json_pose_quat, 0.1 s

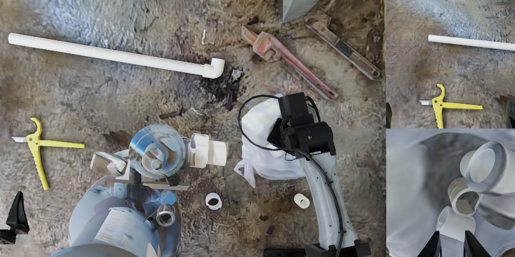R 380 -151 98, -12 -7 -99, -44 -89 12, 21. L 273 511 306, 84 0 -55, 1 -100 2, 98. Camera 497 129 1060, -10 -4 -99, 2 -100 4
{"right": {"position": [0.380, -0.151, 0.098], "rotation": [0.049, 0.971, -0.229, -0.052], "gripper": 0.021}, "left": {"position": [0.273, 0.511, 0.306], "rotation": [0.008, 0.879, 0.011, 0.476], "gripper": 0.098}}

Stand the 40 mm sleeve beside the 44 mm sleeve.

{"right": {"position": [0.379, -0.152, 0.092], "rotation": [0.044, 0.971, -0.231, -0.050]}, "left": {"rotation": [0.008, 0.879, 0.011, 0.477]}}
